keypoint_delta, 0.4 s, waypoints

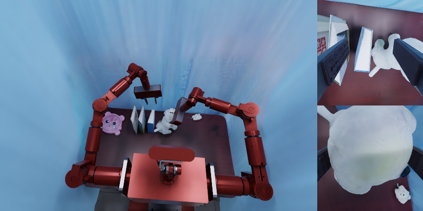R 109 1015 580, -24 94 25, 28 -17 94, 84. L -37 951 656, 13 99 9, 99 -13 2, 55. Camera 1222, 1 83 55, 100 -1 0

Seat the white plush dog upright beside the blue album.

R503526499499498509496497497 L500500500495500500504499500
